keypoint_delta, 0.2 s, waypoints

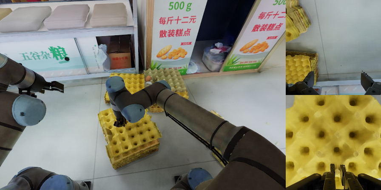R -108 688 404, 0 100 1, -39 1 -92, 13. L -434 492 468, -1 88 47, -100 1 -5, 87. Camera 920, 0 74 67, 100 0 0

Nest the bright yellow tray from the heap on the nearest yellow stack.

R488504500496501489505501512 L500500500495500500504500500
